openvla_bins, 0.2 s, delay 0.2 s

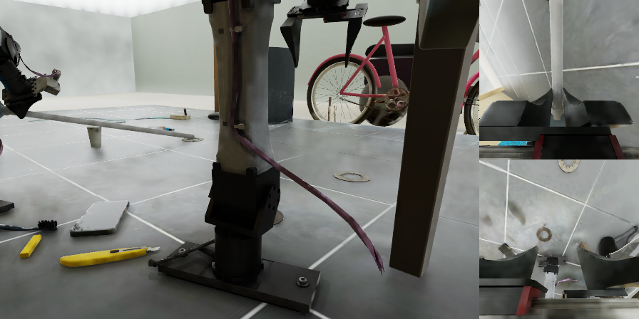R 150 -186 601, 18 78 60, 91 10 -40, 87. L -699 -151 1055, 1 59 81, 39 75 -54, 21. Camera 263, 0 -97 -24

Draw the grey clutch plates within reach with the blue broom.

128 128 128 128 128 128 255 130 129 126 128 136 132 0
